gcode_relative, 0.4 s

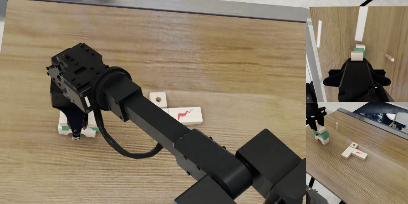R 263 187 83, 0 0 -100, 100 -3 0, 27. Camera 0 185 710, 41 -16 -90, -4 -99 15

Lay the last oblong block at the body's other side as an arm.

G91 G1 X11.5 Y-66.1 Z-21.0 A-0.9 B2.0 C4.6 S16.6
